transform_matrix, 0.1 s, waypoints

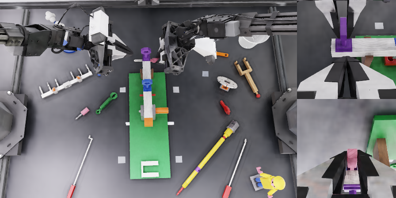R 195 -29 50, -1 49 -87, -100 -2 0, 10. L 190 58 104, 2 -85 -52, -100 -3 0, 0. Camera -156 -7 800, 29 1 -96, -1 -100 -1
right matrix: 0.017 -1.000 -0.013 0.195 -0.874 -0.021 0.486 -0.029 -0.486 0.003 -0.874 0.050; gripper: 0.010
left matrix: 0.012 -1.000 0.024 0.190 -0.520 -0.027 -0.854 0.058 0.854 -0.002 -0.520 0.104; gripper: 0.000

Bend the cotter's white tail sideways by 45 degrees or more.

right matrix: 0.013 -1.000 -0.010 0.195 -0.873 -0.016 0.487 -0.029 -0.487 0.002 -0.873 0.050; gripper: 0.000
left matrix: 0.021 -1.000 0.016 0.182 -0.538 -0.025 -0.843 0.065 0.843 0.009 -0.538 0.077
